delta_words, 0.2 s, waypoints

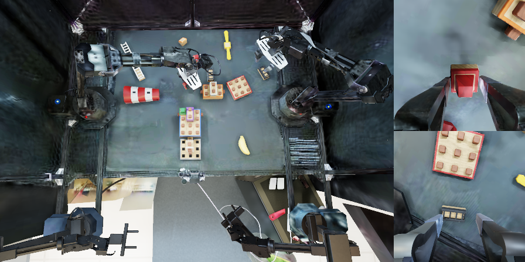R 293 904 469, -5 100 2, -59 -4 80, 47. L -39 980 411, -1 100 0, 53 0 -85, 30. Camera 1035, 1 98 19, 100 -1 0

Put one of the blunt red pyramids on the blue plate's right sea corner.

R right 2 down 11 near 1 tipnear 2 tipright 2 open 1 L right 38 up 63 near 74 cw 17 tipright 1 close 11
